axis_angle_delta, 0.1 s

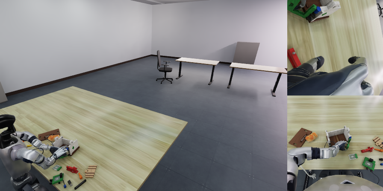R 241 -251 214, 72 29 -63, 69 -20 70, 40, tips -2 70 136, 0 124 134, -11 81 87, -26 81 86, -39 85 77. L 252 -67 49, -22 -67 -71, 95 -30 -1, 23, tips 3 80 132, 2 117 134, 12 82 88, 27 82 88, 40 86 79. Camera -206 -1270 1109, 76 50 -41, 55 -84 0

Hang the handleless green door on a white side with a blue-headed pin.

right position: 0.0 0.0 0.0; gripper: 4.5; thumb: 0.0 0.0 0.0; index: 0.0 0.0 0.0; middle: 0.0 0.0 0.0
left position: 0.6 1.1 0.0; rotation: -0.06 -0.04 -1.00 10.4; gripper: 0.0; index: 0.0 -0.1 0.0; ring: 0.0 0.0 0.0
